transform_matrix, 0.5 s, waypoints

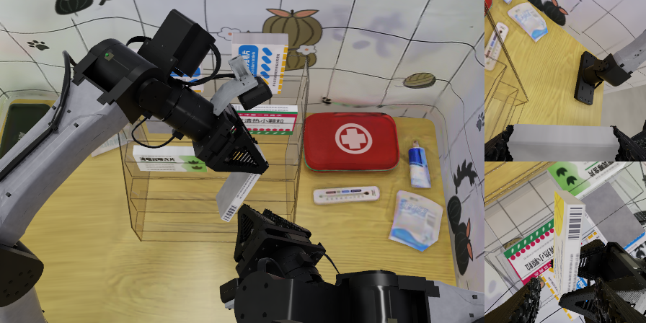R 157 -53 302, 83 35 -43, -2 79 61, 39. L 249 -53 302, -25 -77 -59, -80 -17 57, 62. Camera -47 -26 869, 45 -1 -89, -1 -100 1
right matrix: -0.555 -0.020 0.832 0.157 0.498 0.793 0.351 -0.053 -0.667 0.608 -0.430 0.302; gripper: 0.039
left matrix: 0.544 -0.801 -0.249 0.249 -0.611 -0.175 -0.772 -0.053 0.575 0.572 -0.585 0.302; gripper: 0.062

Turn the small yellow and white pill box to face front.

right matrix: -0.587 0.166 0.793 0.168 0.496 0.847 0.189 -0.044 -0.640 0.505 -0.580 0.296; gripper: 0.038
left gripper: 0.058
